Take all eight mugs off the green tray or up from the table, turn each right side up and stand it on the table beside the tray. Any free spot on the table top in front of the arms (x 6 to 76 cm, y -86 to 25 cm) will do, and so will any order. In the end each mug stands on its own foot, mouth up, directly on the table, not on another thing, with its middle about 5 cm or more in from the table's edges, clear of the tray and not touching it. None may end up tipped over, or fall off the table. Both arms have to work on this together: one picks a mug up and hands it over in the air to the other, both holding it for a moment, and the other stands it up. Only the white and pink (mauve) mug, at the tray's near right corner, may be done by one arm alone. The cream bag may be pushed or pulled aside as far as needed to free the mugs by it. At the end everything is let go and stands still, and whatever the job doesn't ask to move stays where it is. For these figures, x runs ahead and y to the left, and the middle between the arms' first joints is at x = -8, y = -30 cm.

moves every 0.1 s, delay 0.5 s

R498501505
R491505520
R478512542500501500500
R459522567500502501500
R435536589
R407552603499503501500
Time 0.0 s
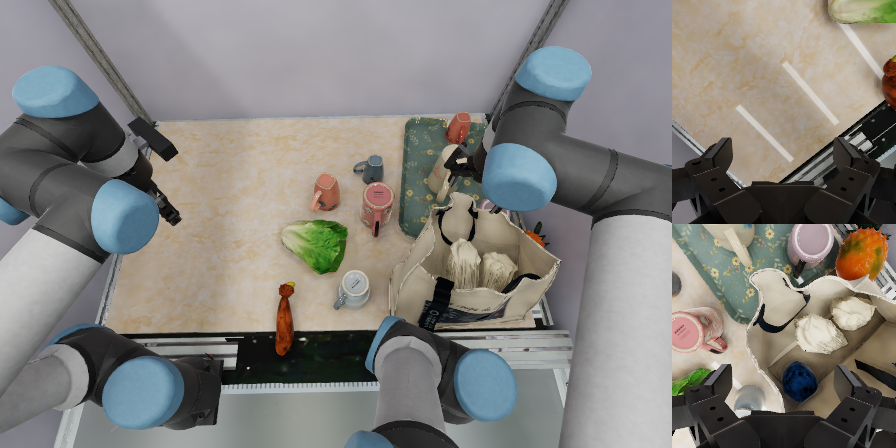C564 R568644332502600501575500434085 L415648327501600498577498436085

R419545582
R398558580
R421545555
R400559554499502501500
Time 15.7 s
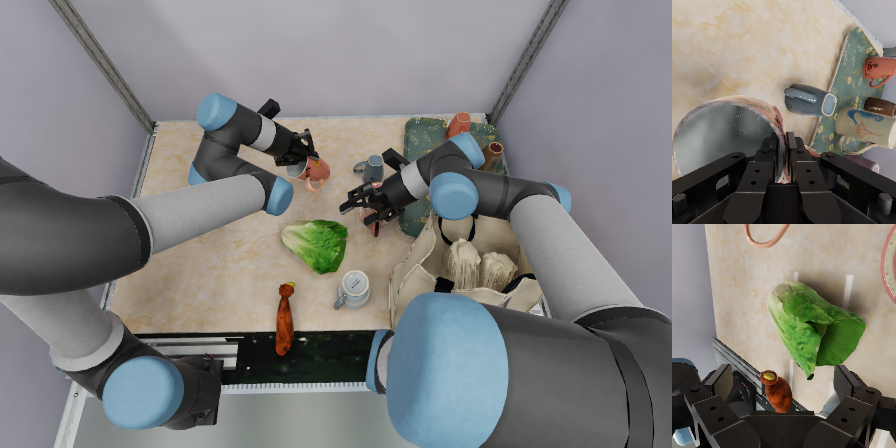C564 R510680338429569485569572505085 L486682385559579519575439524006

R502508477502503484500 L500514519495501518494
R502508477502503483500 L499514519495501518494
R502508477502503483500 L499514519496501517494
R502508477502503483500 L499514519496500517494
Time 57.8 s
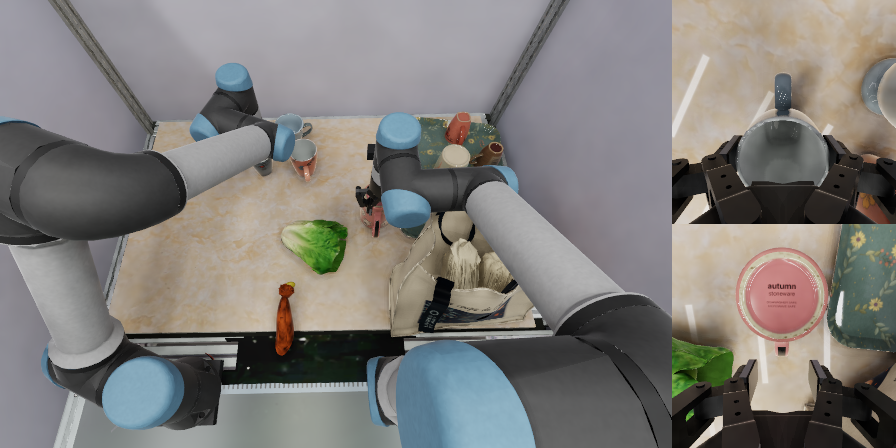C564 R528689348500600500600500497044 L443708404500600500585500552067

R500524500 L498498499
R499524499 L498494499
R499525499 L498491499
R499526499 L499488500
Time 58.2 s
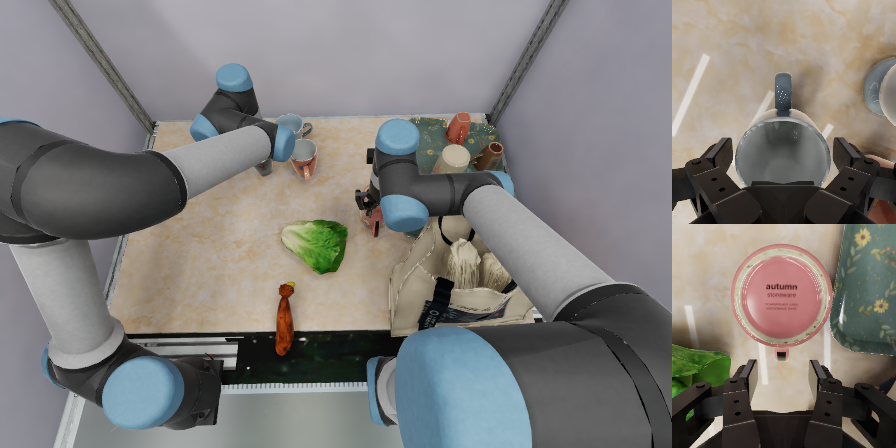C564 R528694349500600501600500497044 L443709404500600500585500552085

R499526499 L500485501
R499527499 L500483502
R499524499 L500484503
R499518499499500500482 L500483503
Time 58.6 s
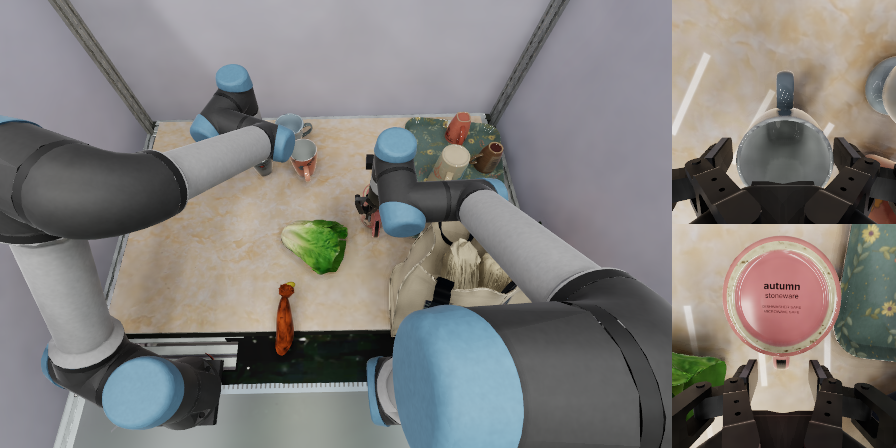C564 R528699349500600501600500498044 L443709403500600499585501552085

R499511499499500500482 L500483503
R499506499499500500477 L501482503
R499503499499500500477 L501482503
R499502499499500500486 L501481503
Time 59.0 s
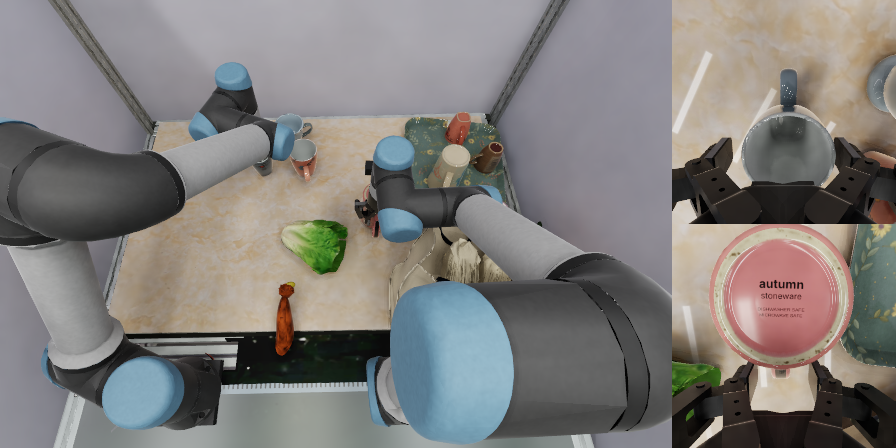C564 R528705349500600501600500498044 L442707403500600498585501552085

R499501499500500500490 L501481503
R499500499500500500479 L501481503
R499500500500500500479 L501481503
R499491500500500500483 L507478503505500495460
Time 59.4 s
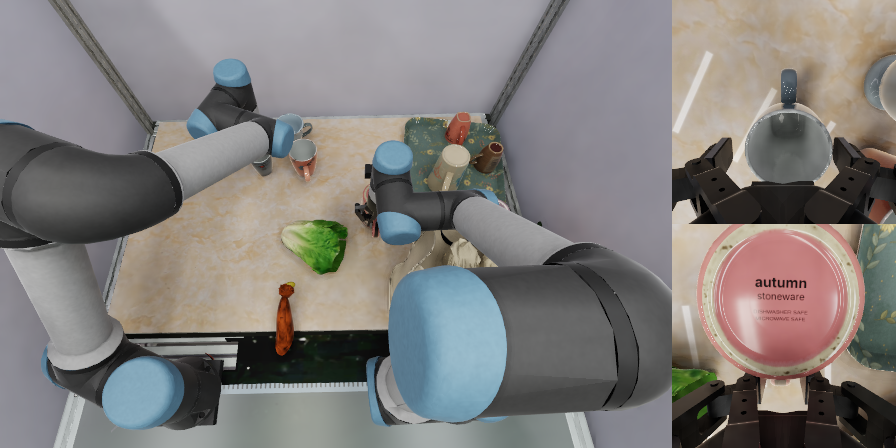C564 R528707349500600501600500498026 L442705403500600498585501552085

R499483500500500500483 L514475503507500490460
R499475504499499503483 L520472503510500485460
R498468509499498506490 L524471502512499482490
R497466518498496513490 L527469501513499480460
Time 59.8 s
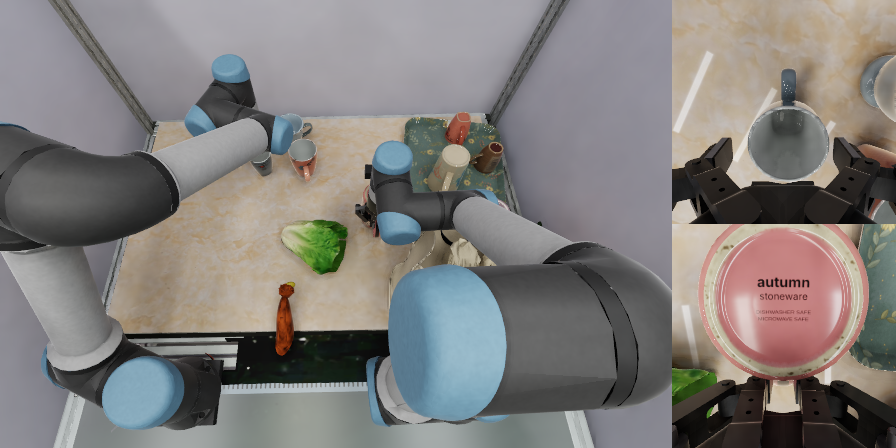C564 R528707349500600500600500497017 L442702403500600498585501552085

R497465524497494518490 L529468500514499478475
R496466531495493524490 L530466500514500477489
R496466536495492528490 L532465500515500476489
R496466539494491531490 L533464500515500475500
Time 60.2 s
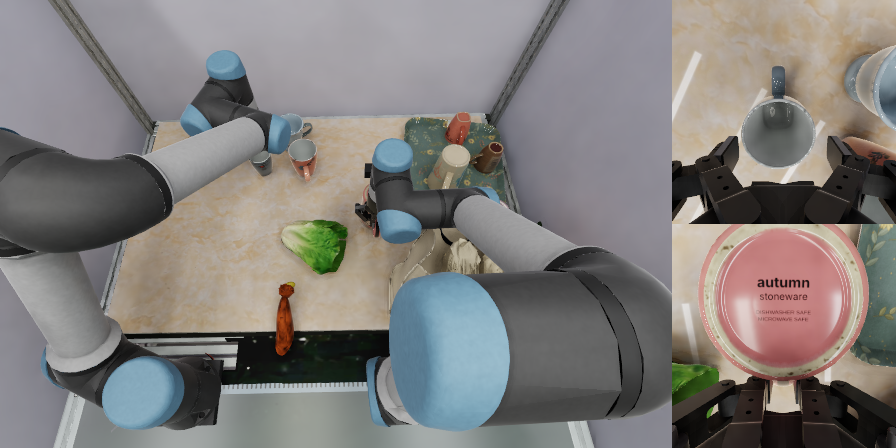C564 R528703349498600499600502498017 L447696403510599505585489552052

R496467541494491532490 L533463500516500474500
R496467542494491533490 L533462499516500474500
R496467542494491533490 L533462499516499474500
R496467542493491533490 L533462499516499474500
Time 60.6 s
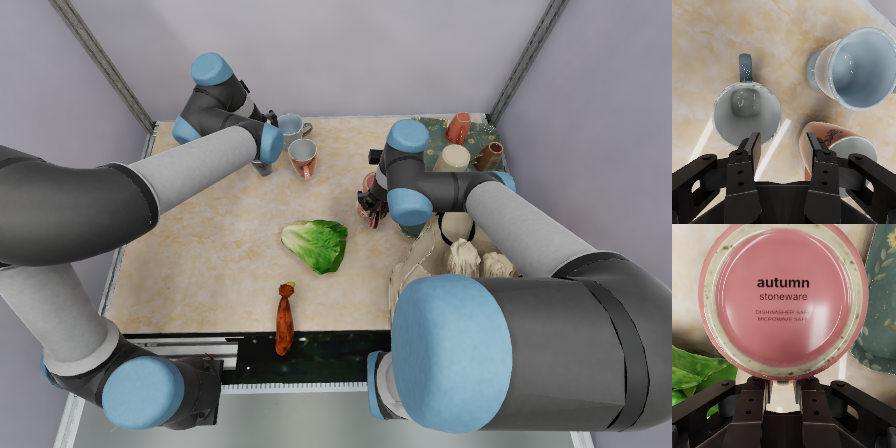C564 R527697353484598494599516502017 L453691404525596515581471551034

R496467542493491533490 L533462498516499474500
R497467543493492533490 L533462498516500474500
R497467543493492533490 L533463498516500474500
R497467543494492533490 L533464498515500474500
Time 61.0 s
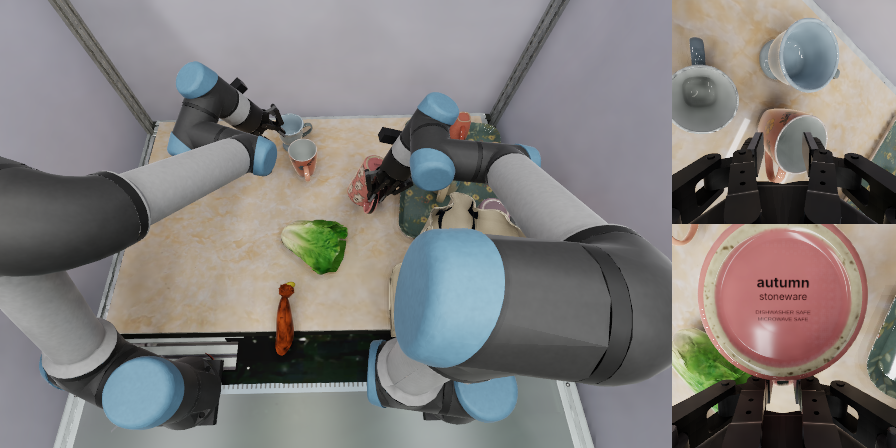C564 R525690362459590485590542508017 L461683404544585527573448545034

R497467542494492533490 L534464497515500474500
R497467542494492533490 L534465497515500474500
R498468542493492533490 L534465496515500474500
R498468542493492533490 L534465496515500474500
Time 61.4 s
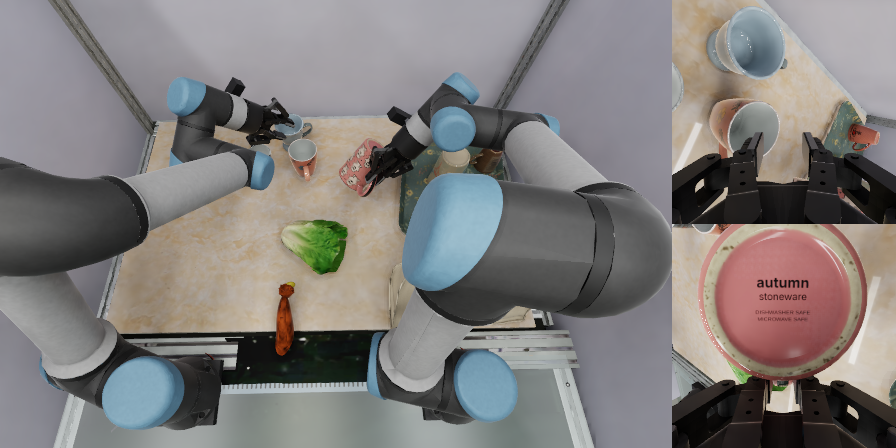C564 R523682372439574474575566510017 L469675404561570538559428537034

R498468542493491533490 L534466496515500474500
R498468542493491533490 L534466496515501474500
R498468542493492532490 L534465496516501474500
R498468541493492532490 L534464497516501473500
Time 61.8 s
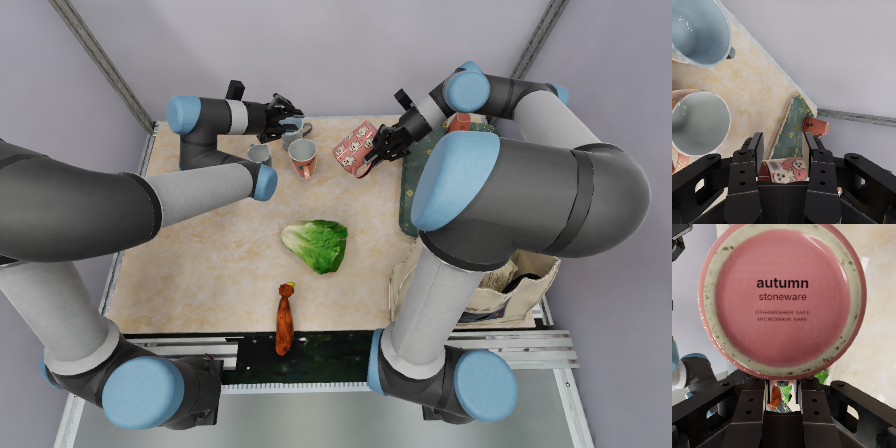C564 R521675381423553464553584510017 L477666404573550547542413527034

R497468541493492532490 L534464497516500473500
R498475531495494525490 L526472497512500480500
R498482521497496517490 L518480497508500486500
R499489512499498510490 L511487498505500492500
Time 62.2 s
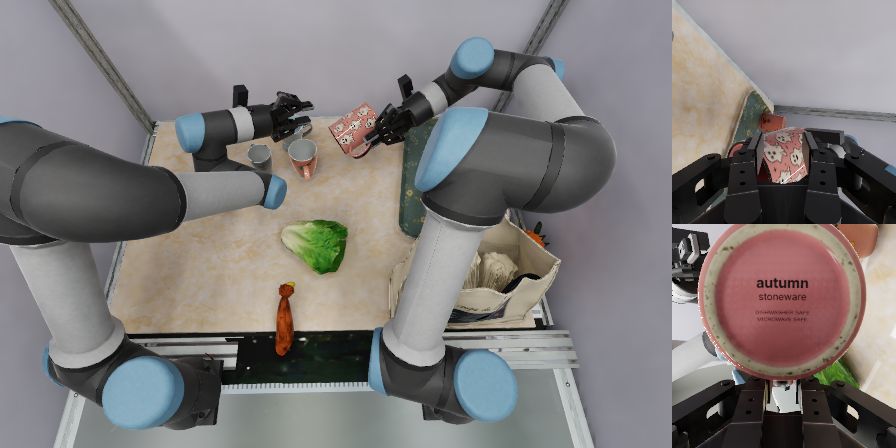C564 R520668390416528454528596506017 L485659404581527552523404515034

R500494506500499505490 L506492499503500496500
R500497503 L503494500
R500498502 L502496500
L502497500
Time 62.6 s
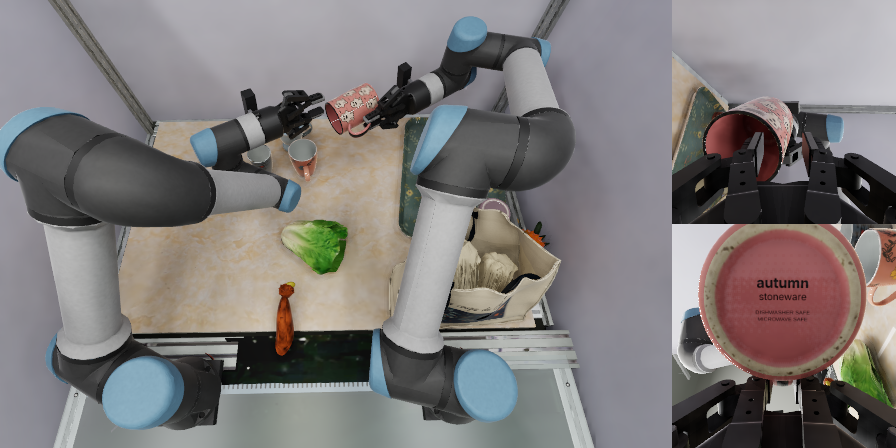C564 R520661399415504448505600500017 L492652404584505554504400503034

L501498500
hold
hold
hold
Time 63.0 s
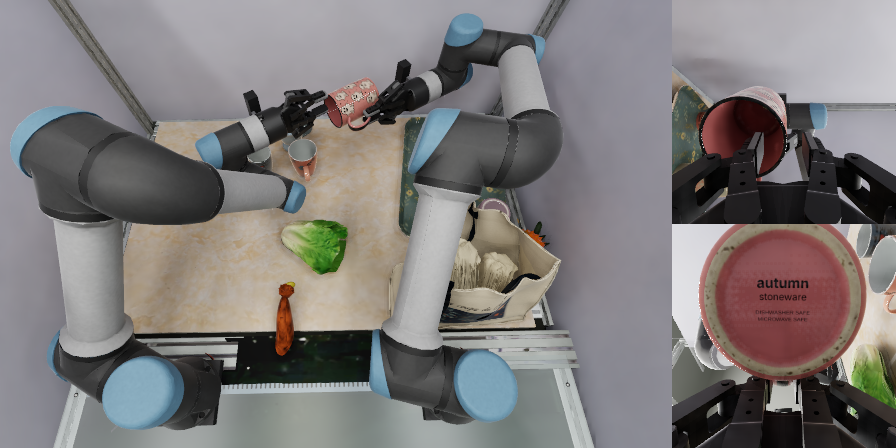C564 R519660401415500447500600500017 L493650403584501554501400500034

hold
L505500503
L510500506
L515500509
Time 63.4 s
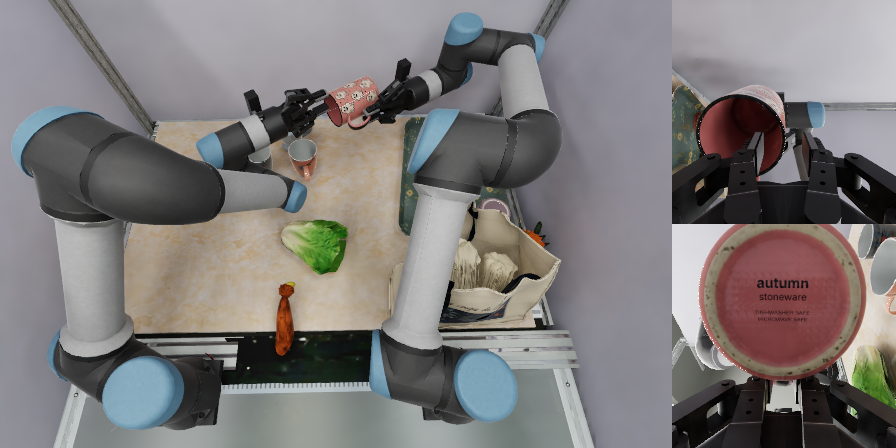C564 R519660401415500447500600500017 L494650403584500554500400500034

L519501510
L518501510
L519502510
L519501511
L520501512
L521501512
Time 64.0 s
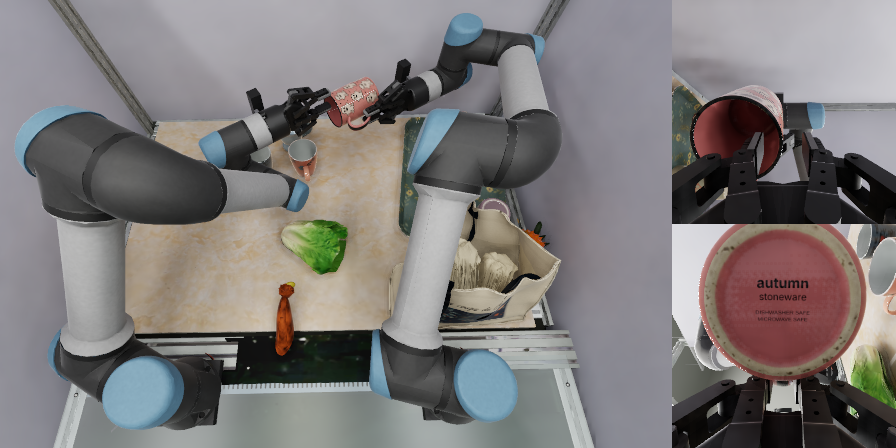C564 R519660401415500447500600500017 L496650405584500554500400500034

L516501509500500500482
L511501506500500500482
L506501504500500500476
L503501502500500500476
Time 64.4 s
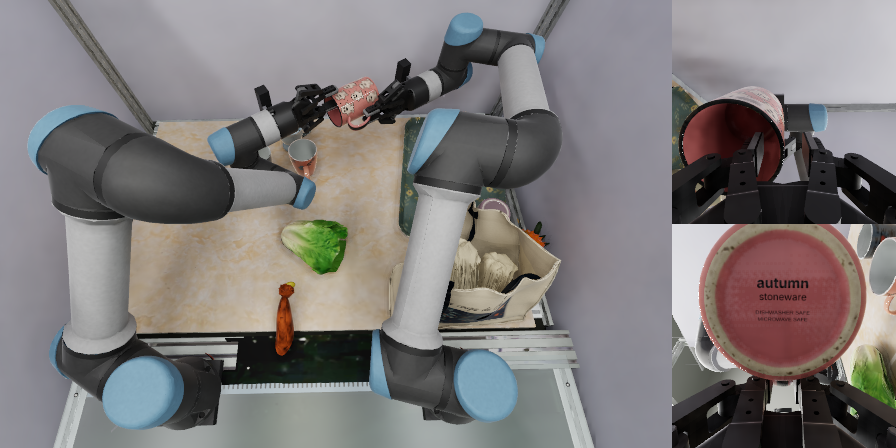C564 R519660401415500447500600500017 L501650407584500554500400500034

L501501501500500500479
L500501500500500500488
L499501500500500500488
L499501500500500500490
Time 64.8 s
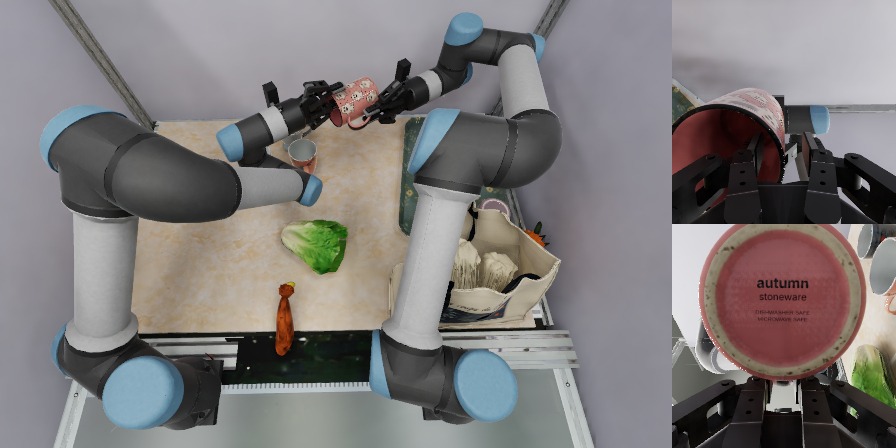C564 R519660401415500447500600500017 L504650410584500554500400500020

L499500499500500500493
L499500499500500500493
R500500500500500500527 L499500499500500500493
R501500500500500500527
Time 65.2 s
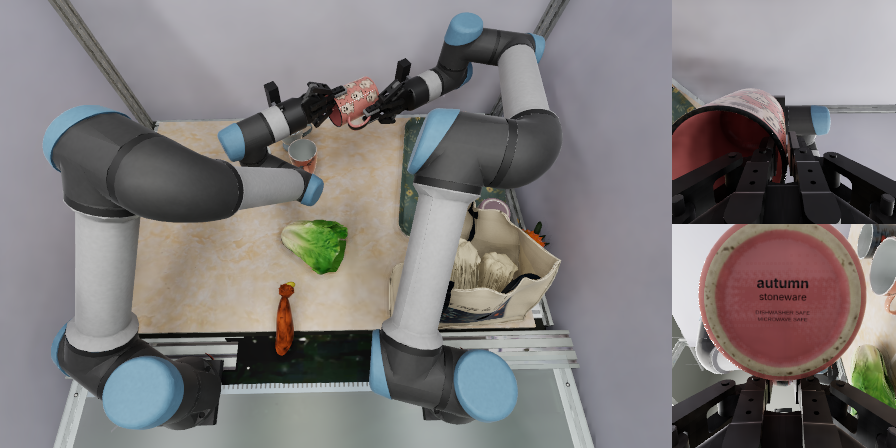C564 R519660401415500447500600500017 L504650410584500554500400500007

R506502503500500500527 L496502498
R511504506500500499527 L492504496
R515507508500500499518 L489506494499500501493
R519509510 L487508493
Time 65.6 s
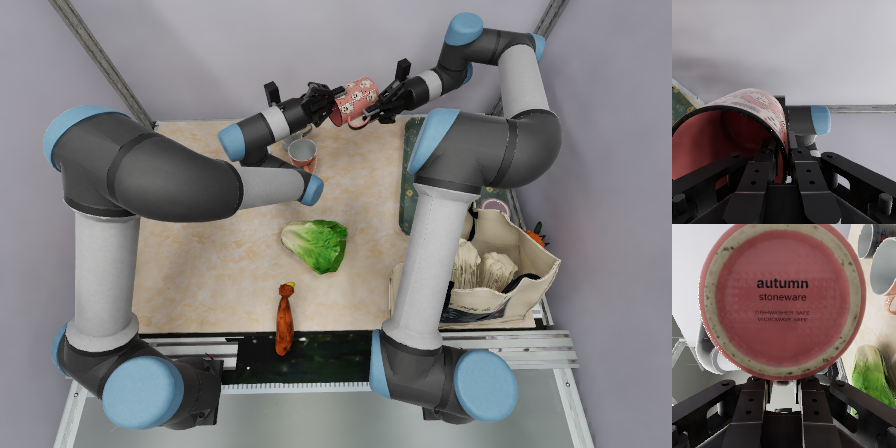C564 R519660401415500447500600500017 L504650410584500554500400500007

R520511511500501499500 L486508493
R521512512 L485507493499500502493
R521512512500501496500 L487507495498500504493
R522513512501502493500 L488509497497500506493
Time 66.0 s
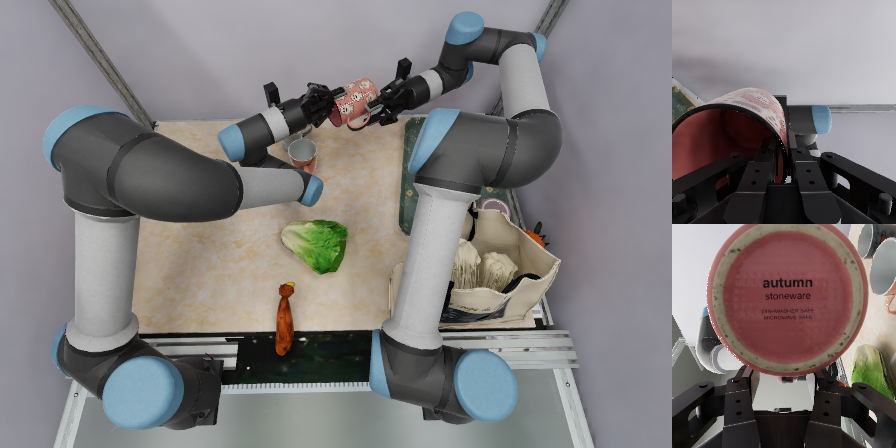C564 R521660401415501447500600501044 L504651409584500554500400500007

R522513511501502491500 L490510499496500508493
R523513511502503488500 L493511502495500510493
R523512510503504486500 L496511504494500511493
R523511510504505484500 L498511506493500513493
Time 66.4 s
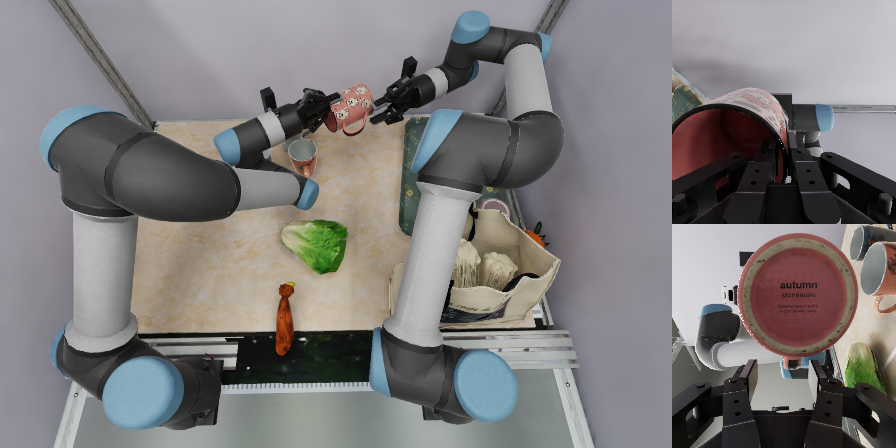C564 R525661404415502447501600502044 L501654408584503553502400502007

R520509508504505485500 L499509506494500511493
R521509508504505484500 L500508507494500511493
R521509508504505483500 L500508507494500512493
R522510509504505482500 L501509508494500512493
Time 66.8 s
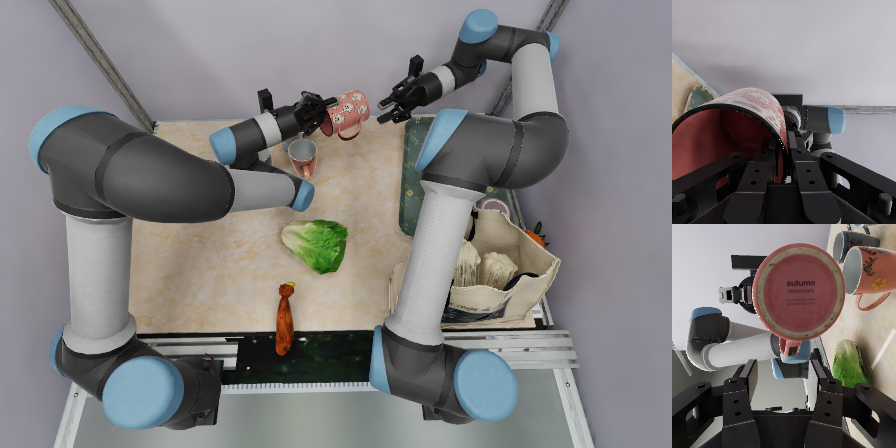C564 R530664407415510449510599503044 L499657408584511553509401506007

R523510509505505481530 L502509508493500513493
R523511509505506481530 L503509509493500513493
R523510509505506481530 L503508509493500513493
R524510509505506481529 L504508509493500513493
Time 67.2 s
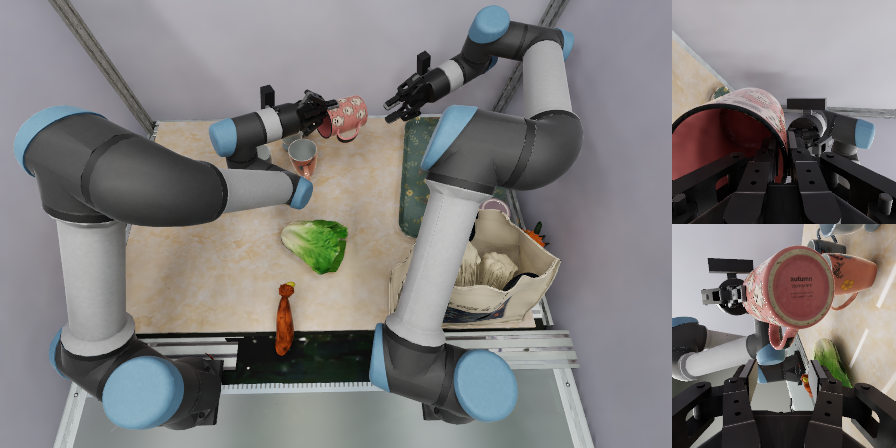C564 R535667409415525453524597507044 L499661410582524552520403513007

R524510509505506481515 L504507509493500513493
R524510509505506480500 L504507509493501513493
R524510509505506480500 L504507509493501513493
R524510509505506480500 L504507509493501513493
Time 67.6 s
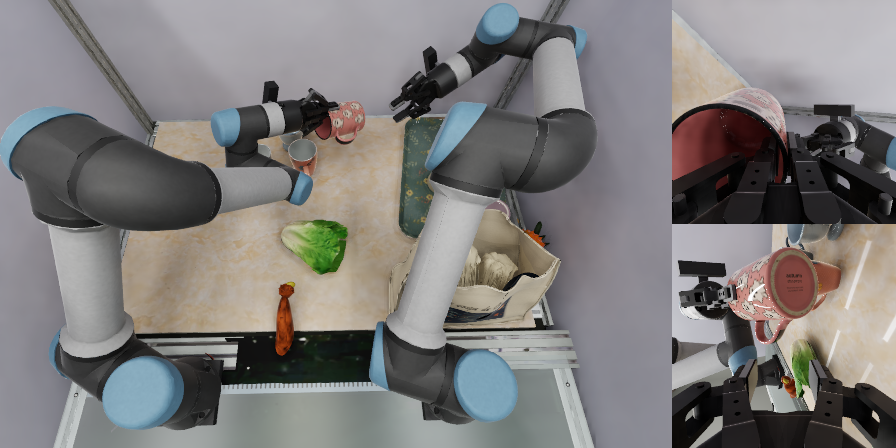C564 R540669412418540458540591510066 L500665412579536550530407520007

R524510509505506480500 L504507509494500513493
R524510509505506480500 L504507509494500513493
R524510509505506480500 L504507509494500513493
R524510509505506481500 L505507509493500513493
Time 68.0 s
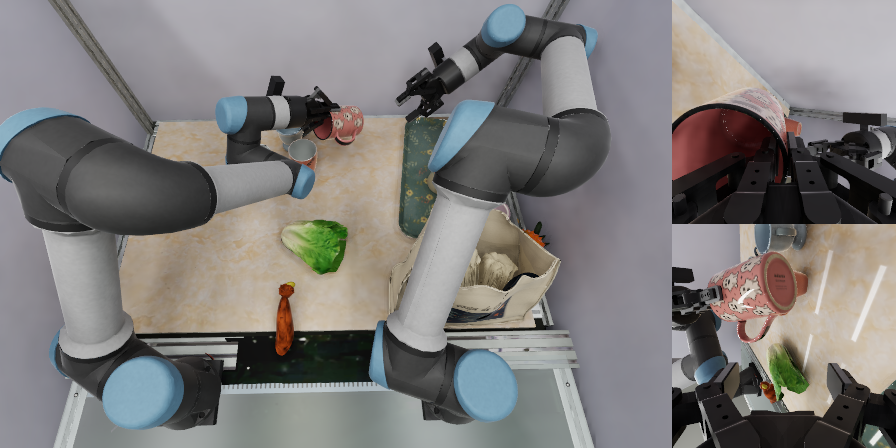C564 R545671414423553464552584512074 L500669414575547547539412526007

R524510509505506481500 L505506509493501513493
R524510509505505481500 L505506509493501513493
R524510509505505480500 L504506509493501513493
R523510509505505480500 L504506509493500513493
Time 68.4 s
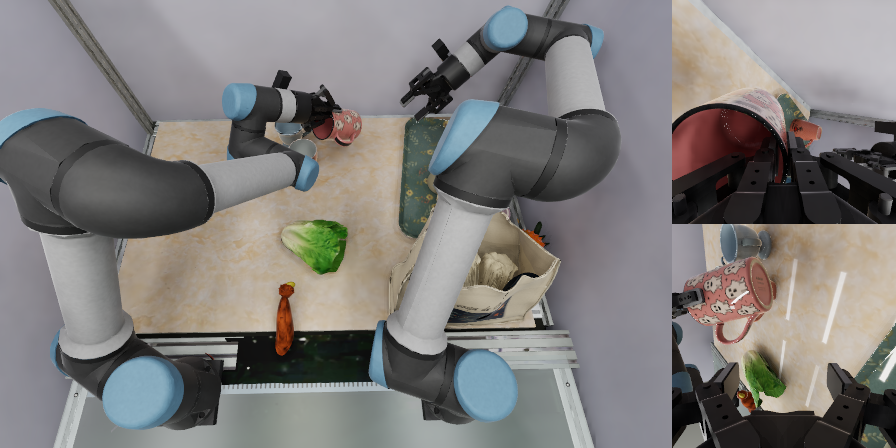C564 R550673416432567470566574514074 L501672416569558543549419531007

R523510509505505480500 L504507509493500513493
R522510509505506480500 L504508509493500513493
R522510509505506480500 L504510509493500513493
R522510509505506480500 L505511509493501513493
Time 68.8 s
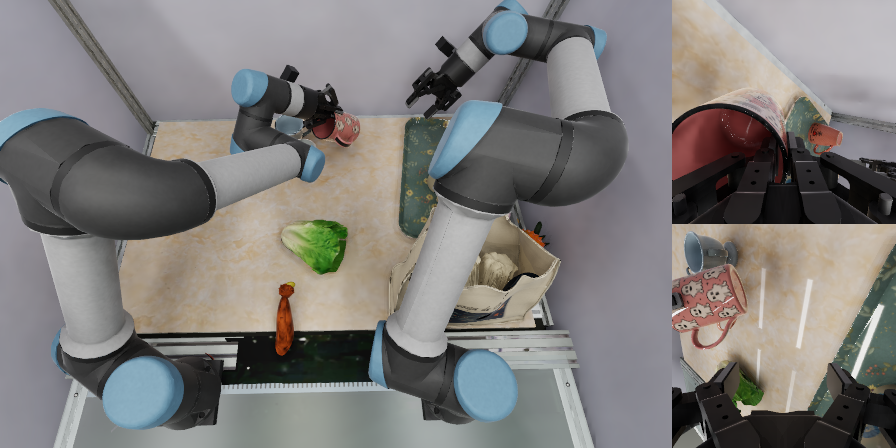C564 R556675419442578476578562514074 L502676418562568538558427537007

R522510509505506481500 L505511509493501513493
R522510508505505481500 L505511509493501514493
R522510508505505481500 L504511509493500514493
R522509508505505481500 L504512509493500514493
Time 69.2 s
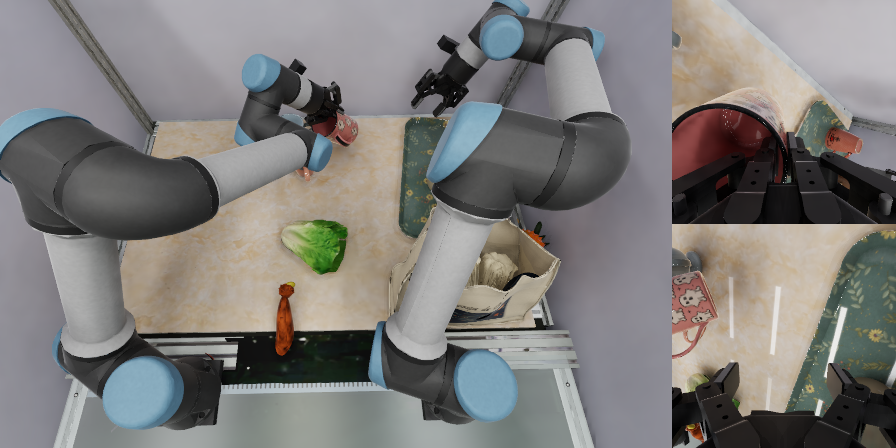C564 R561677421455588483587547513074 L503678421554577534565436541007

R522509509505505481500 L504512509492500513493
R522509509505505481500 L504512509492500513493
R522509509505505482500 L504512509492500513493
R521509508505505483500 L504511509493501513493
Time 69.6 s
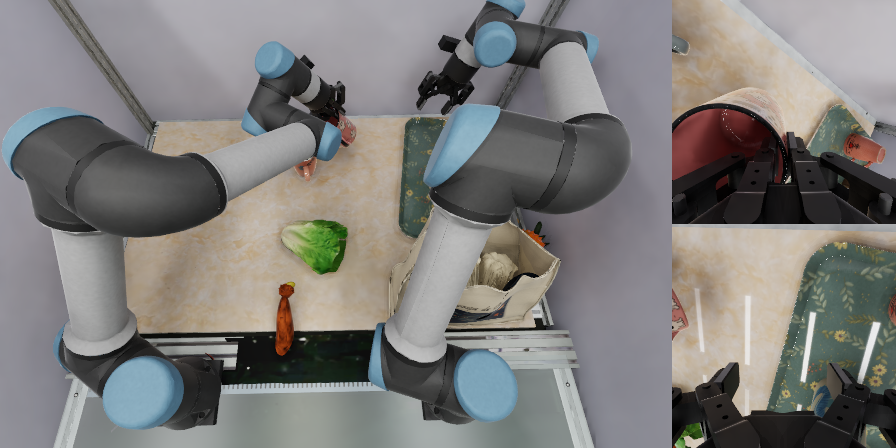C564 R568680424471595490595530510074 L503682423544585527572448545007

R521509508504504486500 L504511509493501513493
R521509508503503489500 L504511509493501513493
R521509508502503491500 L504512509492500514493
R520510508502502492500 L504512509493500513493
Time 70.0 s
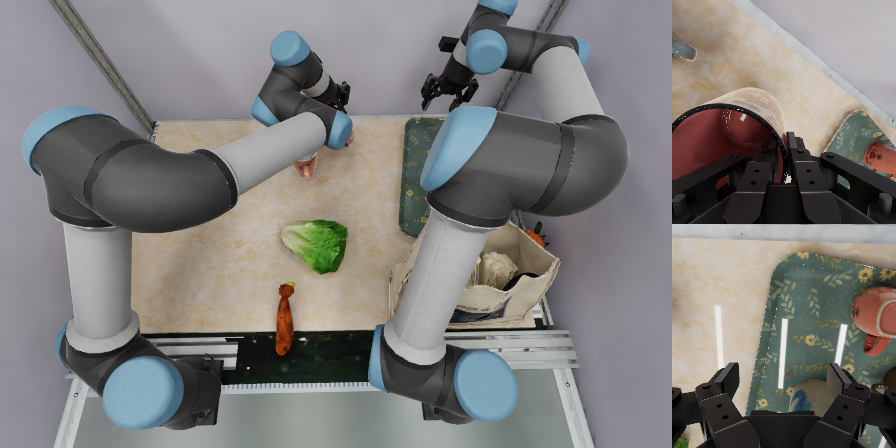C564 R572681426484599494598516508074 L504685425536591522577458549007

R520512508501502495500 L504512509493500513493
R521512508501501496500 L504512508493500512493
R522513508 L504512508493500512493
R523512508 L504512508493500512493
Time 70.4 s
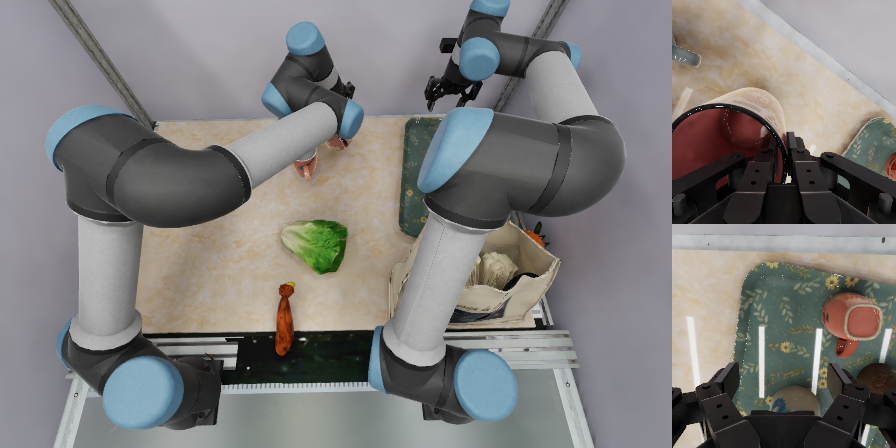C564 R578683429496600499600504505074 L505689427524596515581472551007

R523512509 L504512507493500512493
R518510507 L503509506495500509493
R517510506 L502509504496500507493
R516510506 L502508503498500504493
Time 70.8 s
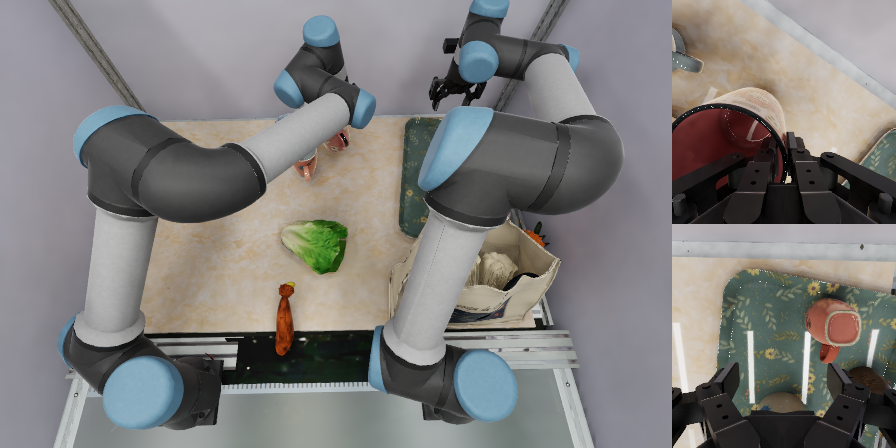C564 R582684431500600500600500504074 L505691429515598509583482552007

R516510506 L501509502498500503493
R516509506 L501509502
R515509506 L501508502499500502493
R514509505 L501508501
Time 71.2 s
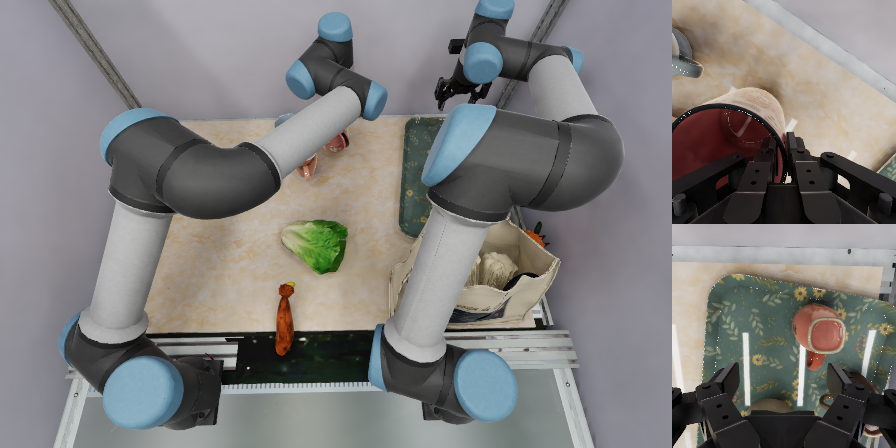C564 R587686433500600501600500504074 L506695431507600504584492553007

R513509504 L502507501499500502493
R512508504 L502506501
R511508504 L502505501
R510507503 L501505501499500502493
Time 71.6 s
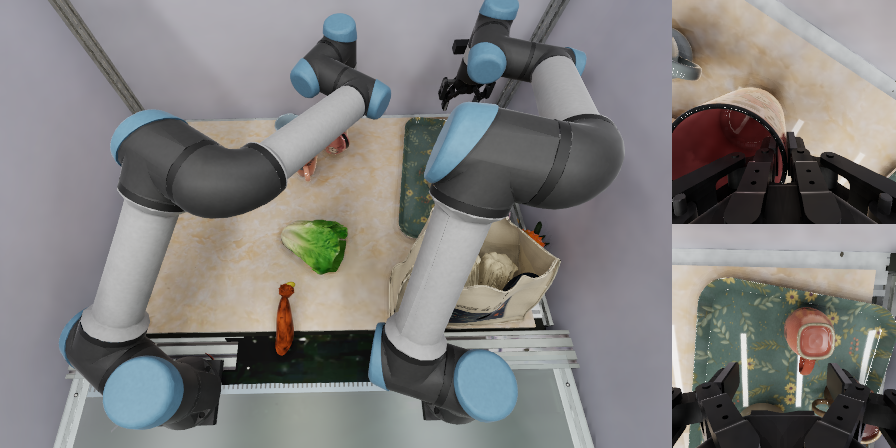C564 R590687434501600501600499504074 L506697431504600502585495553007

R510507503 L501504501
R509507502 L501503501
R508507502 L501503501
R507507502 L501502501
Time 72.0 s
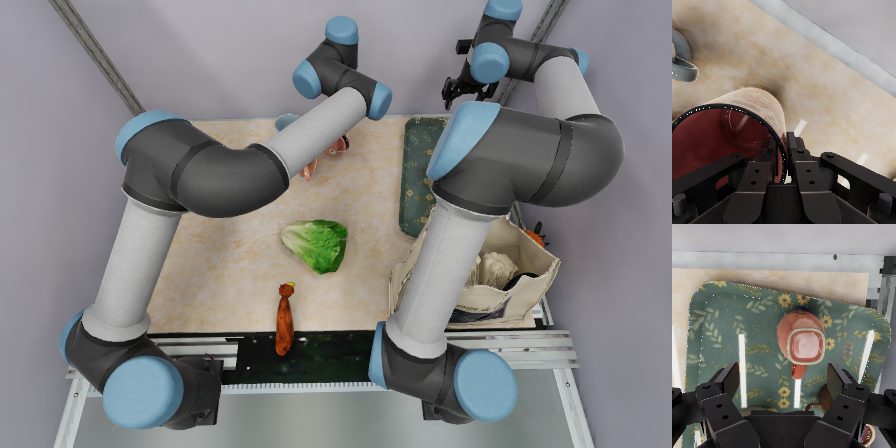C564 R592688435501600501600499504074 L506699432503600501585497553007

R507507502 L501502500
R506506501 L501502500
R506506501 L501502500500500501493
R506506501 L501502500
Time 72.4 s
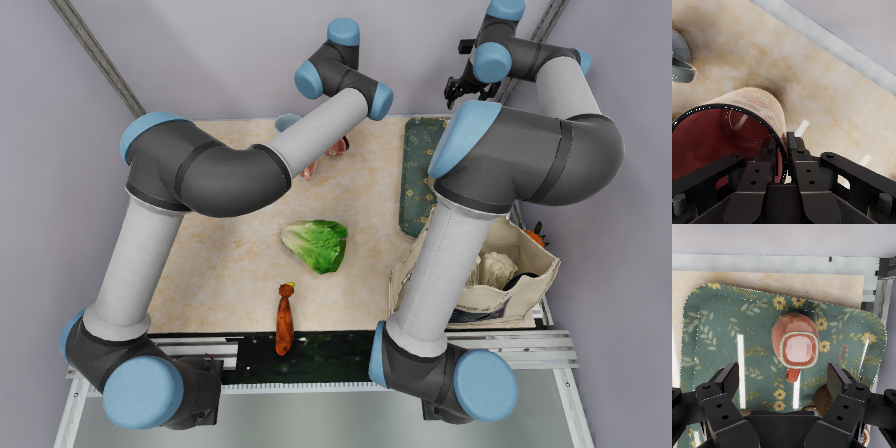C564 R594689436501600501600499504074 L506700432502600501585498553007

R506506501 L501502500
R506506501 L501502501
R506506501 L501502501
R506506501 L501502501
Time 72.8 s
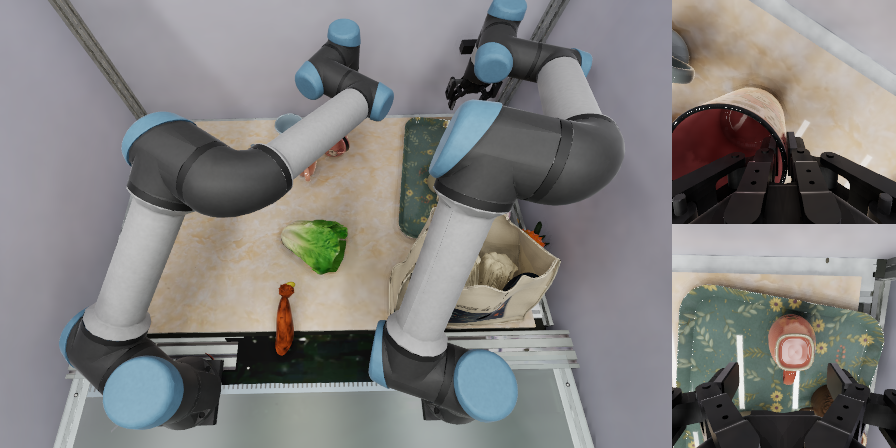C564 R595689436501600501600499504074 L506701432502600500585498553007

R506506501 L501501501499500501493
R506506501 L501502500
R505506501 L501502500
R504506501
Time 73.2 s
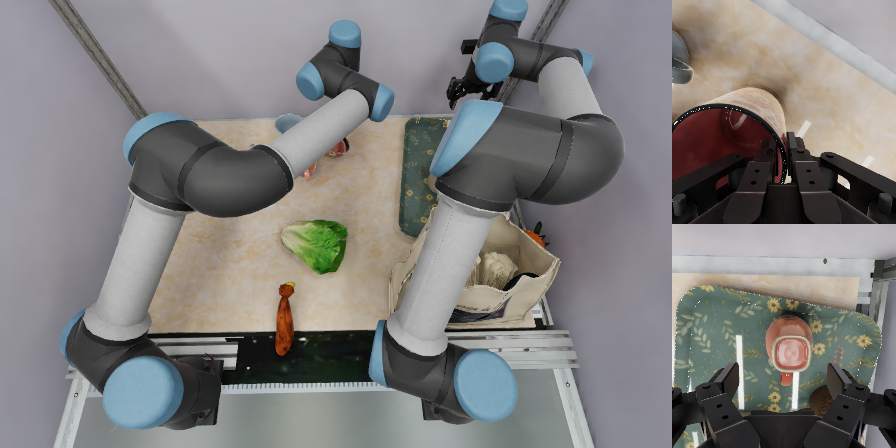C564 R596689437501600501600499504074 L506702432501600500585499553007

R504506500
R503506500
R503505500 L500502499
R502504500 L500502499
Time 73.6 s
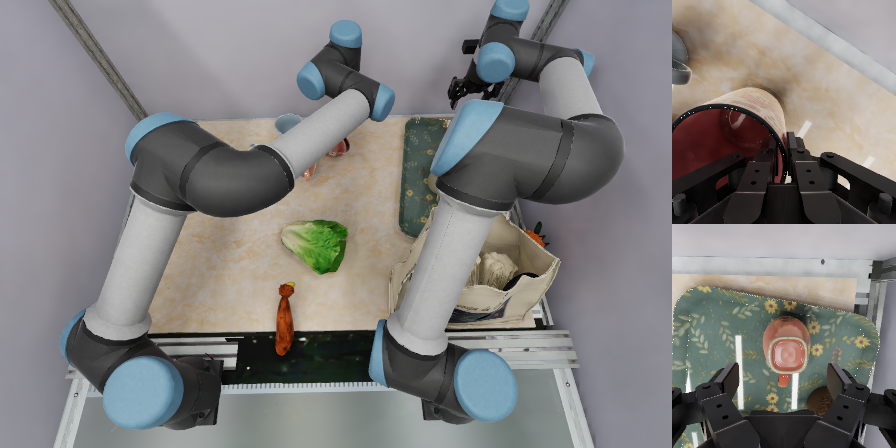C564 R597690437501600501600499504074 L507702432500600500585500553007

R501502500 L500502499
L500502499
L500502499
hold
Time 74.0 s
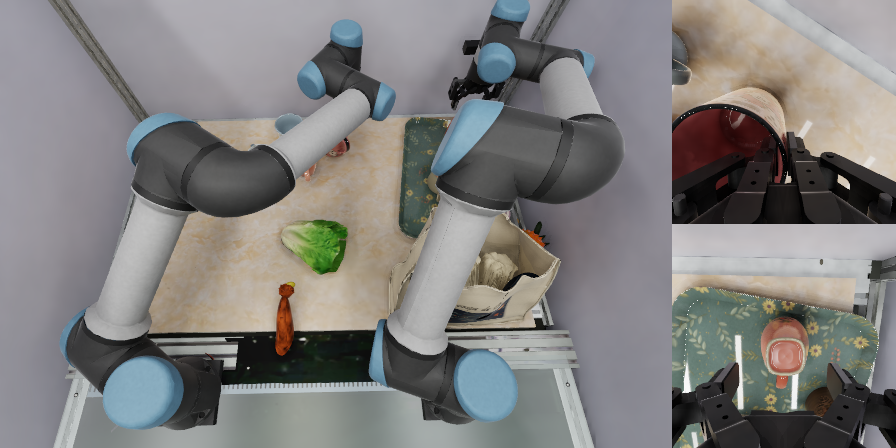C564 R598690437500600501600499504074 L507702432500600500585500553007

hold
R499505500500502500500 L500502499500500500528
R499511500499504500500 L500502499500500500528
R499517500499505501500 L500502499500500500528
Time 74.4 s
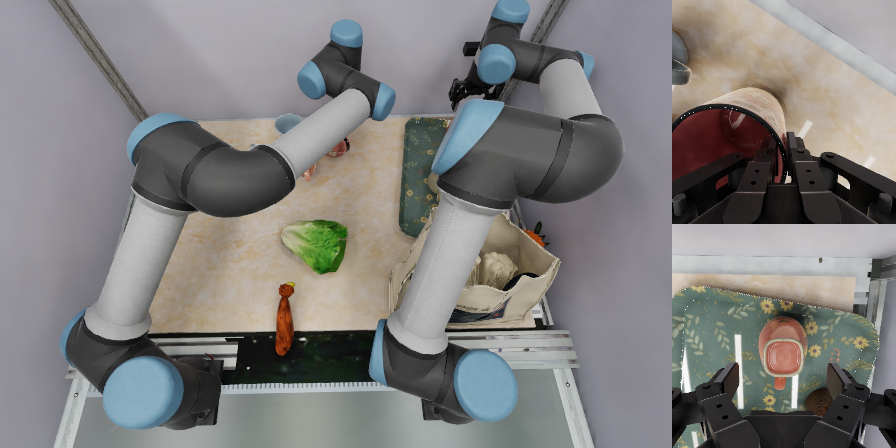C564 R598691437500600500600500504074 L507702432500600500585500553007

R499522500499506501500 L500502499500500500528
R499524500499506501500 L499502499500500500521
R499525499499507501500 L499501499500500500506
R499526499499505500500
R499527499499504500500
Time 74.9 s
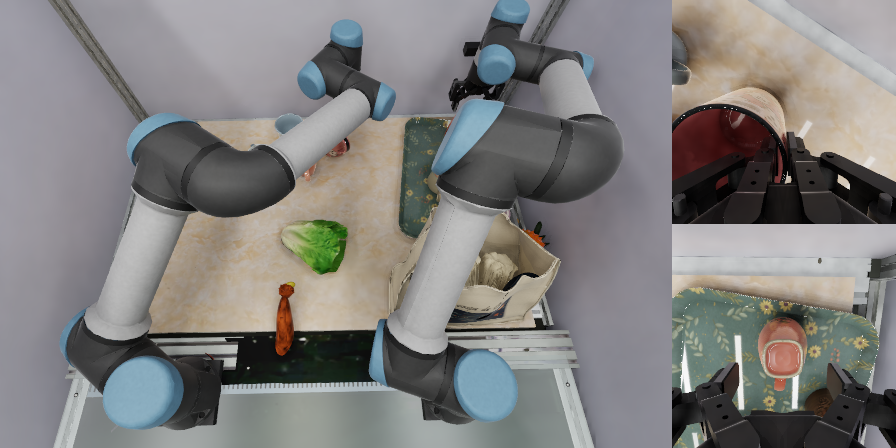C564 R598693438500600500600500501074 L507702433500600500585500553021

R499527499
R499527499
R499527499 L500498501
R499521499499500500489 L500497501
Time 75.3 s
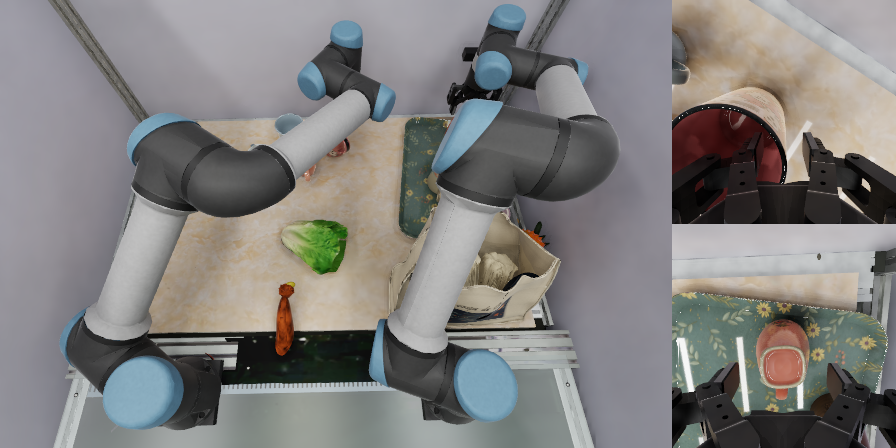C564 R598698438500600500600500497074 L507703432500600500585500553035

R498514499499500500489 L500497501
R498509498499500500484 L500497501
R498505498499500501485 L500497501
R498503498500500501490 L500498501
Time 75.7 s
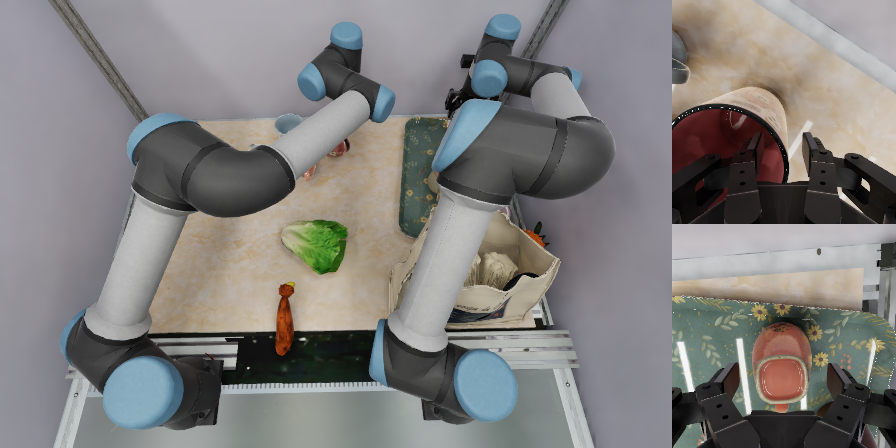C564 R598703438500600499600500495074 L506703432500600500585500553034

R498502498500500501491 L500498501
R498501499500500500460
R499500499500500500460
R496483498500500500460 L500487500500500500540
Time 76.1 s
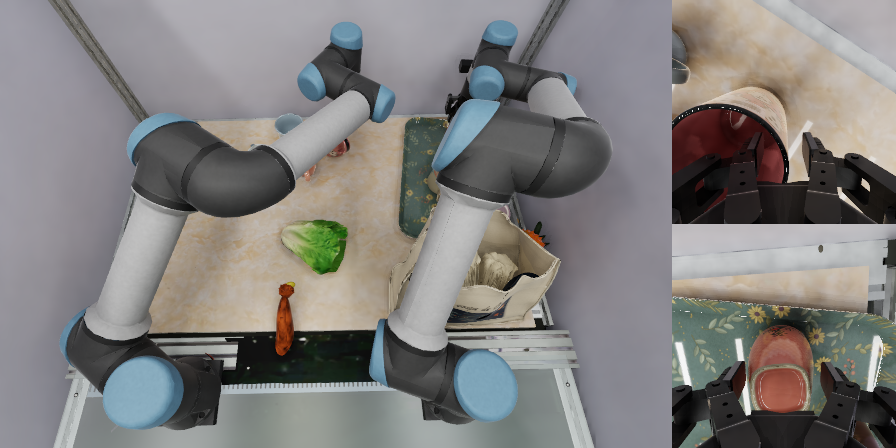C564 R598706438500600499600500495063 L507703432500600500585500553034

R494468496500500500460 L500475500500500500540
R476453488500500500460 L500460494503500495540
R460441481 L501448488506500489540
R451441478 L501448480510500482540
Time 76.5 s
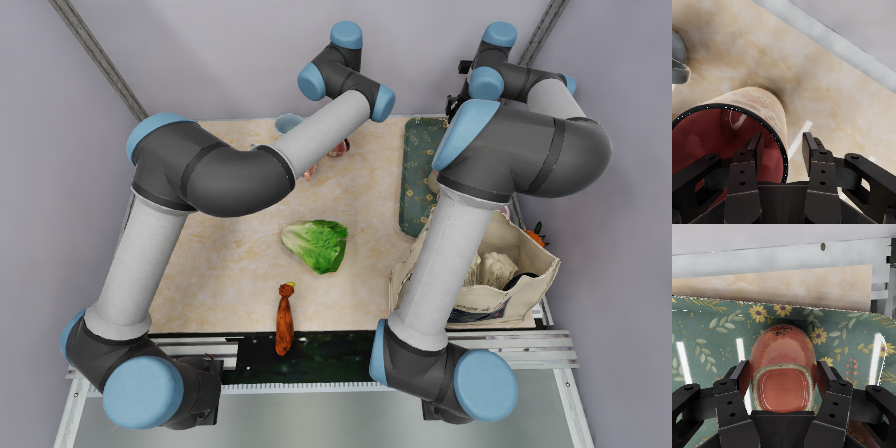C564 R598707438500600499600500495055 L507703432500600500585500553034

R446444475 L501452474513500477525
R445449475500499502490 L500457470515500474511
R446452475499498505490 L500461467516500472510
R448455476498496513490 L499465467516500472505
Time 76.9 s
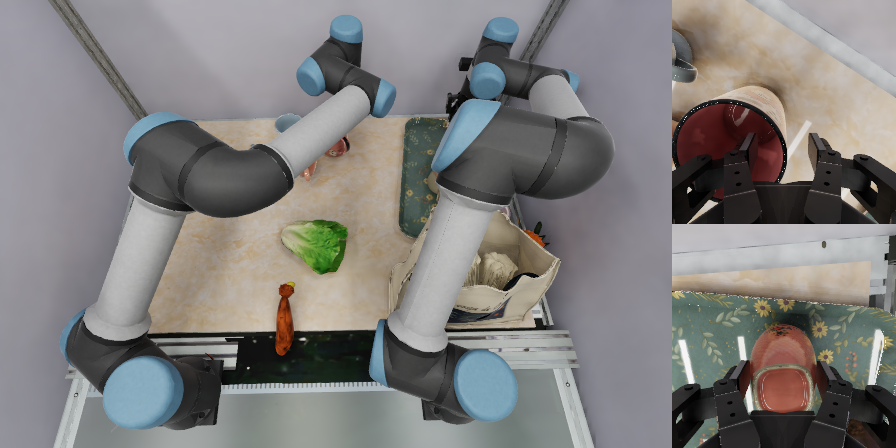C564 R594699435500600498600500495055 L507694431504600502585496553067

R450458477496494520490 L499468468515500473500
R452461478495492525490 L499471469514500475500
R455462479494491529490 L499473471513500477500
R458462481494491531490 L498474472513500478500
